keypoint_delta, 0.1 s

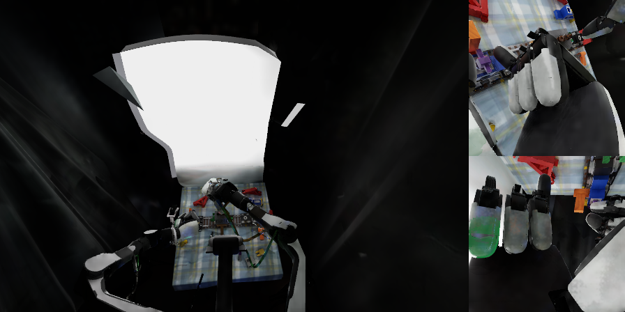R -119 1057 574, -26 86 -45, 55 -25 -80, 89, tips 48 136 67, 57 20 76, 27 85 -6, 44 78 -15, 57 75 -29. L -256 1089 530, -9 80 59, 100 9 3, 22, tips 38 -96 71, 42 -52 77, 19 -77 4, 34 -75 -9, 48 -74 -22. Camera 1183, -2 77 64, 100 3 0

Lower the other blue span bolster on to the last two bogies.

R543493502499497513478508513t500498500i500501500 L499480500507499501495498501t500501500i500500500
